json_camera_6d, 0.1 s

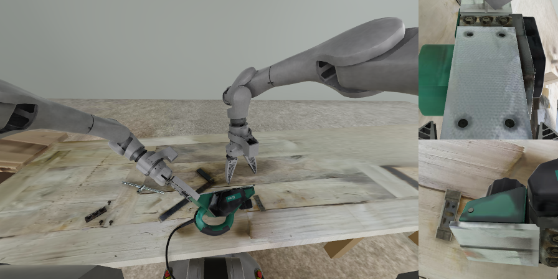R 139 158 624, 14 90 41, -93 26 -27, 119. L -62 217 546, 78 62 -3, 31 -42 -85, 85. Base. Camera 610, 1 -84 -54
{"right": {"position": [0.139, 0.158, 0.624], "rotation": [0.346, 0.345, -0.872, -0.928, 0.261, -0.265], "gripper": 0.119}, "left": {"position": [-0.062, 0.217, 0.546], "rotation": [0.540, -0.660, 0.522, 0.306, -0.424, -0.853], "gripper": 0.085}, "base": [0.000, 0.000, 0.000]}

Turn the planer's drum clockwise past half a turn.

{"right": {"position": [0.139, 0.162, 0.630], "rotation": [0.349, 0.349, -0.870, -0.925, 0.274, -0.261], "gripper": 0.119}, "left": {"position": [-0.062, 0.217, 0.546], "rotation": [0.540, -0.661, 0.521, 0.306, -0.422, -0.853], "gripper": 0.060}, "base": [0.000, 0.000, 0.000]}
